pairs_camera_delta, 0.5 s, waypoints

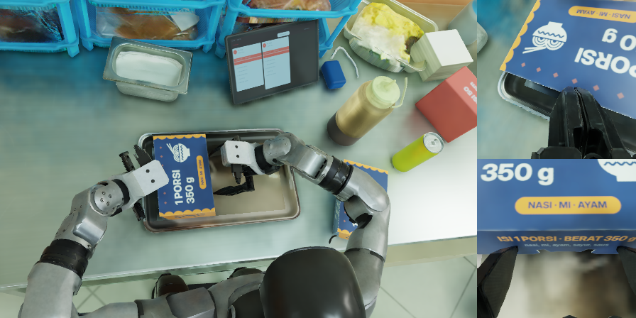R -49 30 875, -83 30 47, -14 -93 34, 81. L -164 34 809, 41 -21 89, 42 91 2, 0. Camera 849, 22 -36 -91

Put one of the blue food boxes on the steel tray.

R: position x=-12 y=+0 z=-2 rotation rx=-0.7 ry=-0.1 rz=+0.0 grip=+1 | L: position x=-3 y=-12 z=-14 rotation rx=-1.1 ry=+1.6 rz=-0.2
